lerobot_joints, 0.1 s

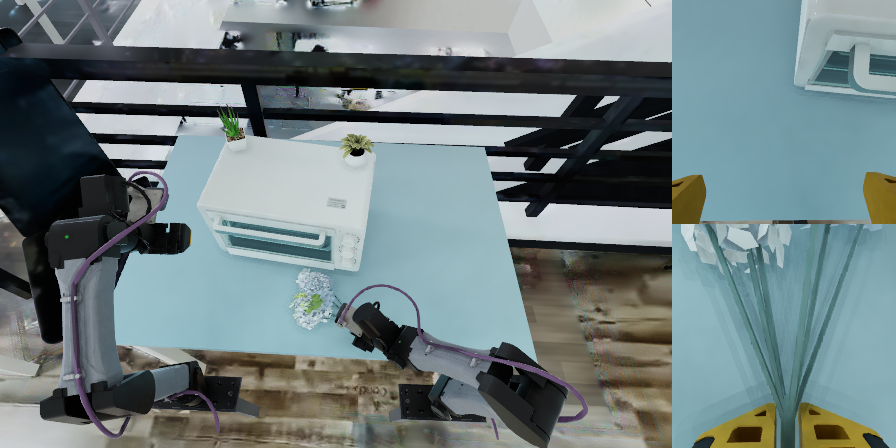R joints 53 74 22 -2 7 -16, 186 -94 27, 45 39 -80, 86 -45 26, 6. L joints 11 76 99 -83 6 10, 276 348 325, 51 0 -86, -1 -100 0, 78. Camera -83 -32 979, 53 1 -85, 4 -100 1
{"right_j1.pos": 53.4, "right_j2.pos": 74.2, "right_j3.pos": 21.8, "right_j4.pos": -1.8, "right_j5.pos": 7.3, "right_j6.pos": -15.6, "right_grip.pos": 7, "left_j1.pos": 11.3, "left_j2.pos": 76.0, "left_j3.pos": 99.0, "left_j4.pos": -82.7, "left_j5.pos": 5.8, "left_j6.pos": 10.5, "left_grip.pos": 84}

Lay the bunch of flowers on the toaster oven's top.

{"right_j1.pos": 53.2, "right_j2.pos": 71.9, "right_j3.pos": 24.5, "right_j4.pos": -2.9, "right_j5.pos": 7.4, "right_j6.pos": -15.9, "right_grip.pos": 0, "left_j1.pos": 11.3, "left_j2.pos": 76.0, "left_j3.pos": 99.0, "left_j4.pos": -82.7, "left_j5.pos": 5.8, "left_j6.pos": 10.5, "left_grip.pos": 86}
